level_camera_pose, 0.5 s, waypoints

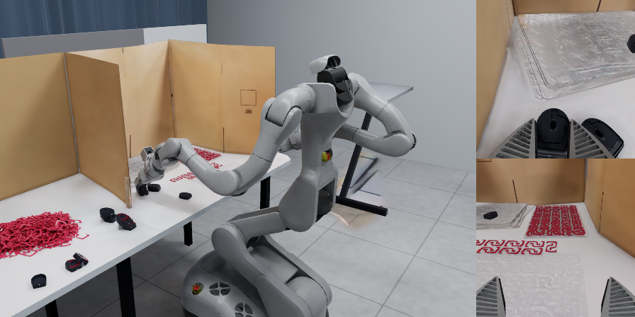R 116 685 1987, -73 43 53, 59 3 81, 119. L -424 771 1781, -46 64 62, 80 0 60, 36. Base. Camera 818, 0 34 94, 100 0 0
R529671747427543553559503581119 L394693695454564562580500560036 B500500500

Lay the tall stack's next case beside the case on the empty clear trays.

R529671747426543553559503581119 L394688708454565561580500560032
